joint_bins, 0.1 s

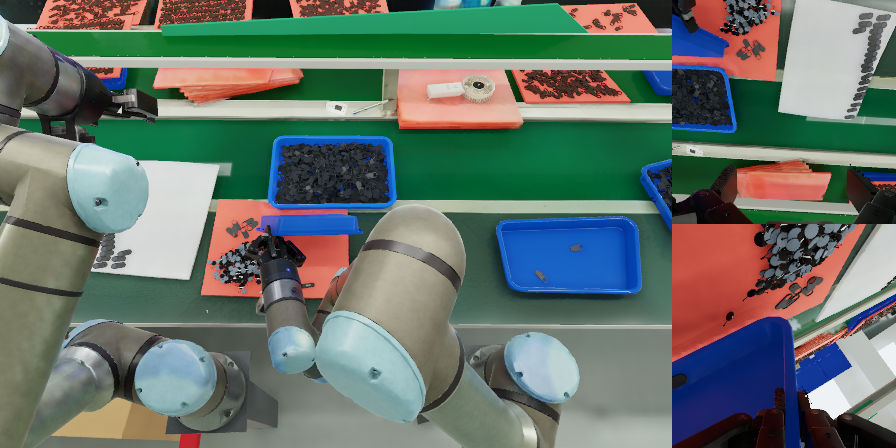R joints 153 -52 127 -228 -137 53, 309 173 134, 92 22 -32, -3 87 50, 12. L joints 73 -128 111 -102 -82 -16, 367 371 436, 49 0 -87, -2 100 -2, 87. Camera -109 39 943, 47 -1 -88, -3 -100 0

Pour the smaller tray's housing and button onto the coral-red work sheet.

124 111 129 158 140 138 0 128 128 128 128 128 128 254
